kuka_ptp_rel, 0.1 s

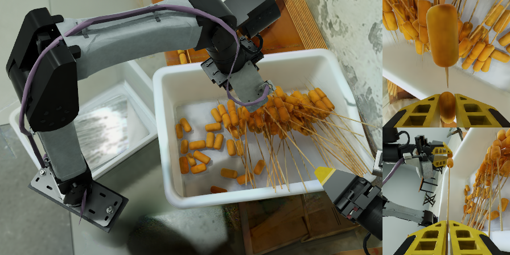R joints 13 52 15 19 -56 53, 208 -119 187, 32 93 -17, 31 -27 -91, 2. L joints -32 100 85 -55 2 89, 337 92 162, 28 -22 -94, -80 49 -35, 14. Camera -78 -16 802, 38 21 -90, 47 -88 0

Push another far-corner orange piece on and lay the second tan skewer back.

R: GRIP(1.3)
L: PTP_REL {A1 -0.47, A2 -0.11, A3 -0.17, A4 0.01, A5 -0.17, A6 -0.45}
L: GRIP(9.8)
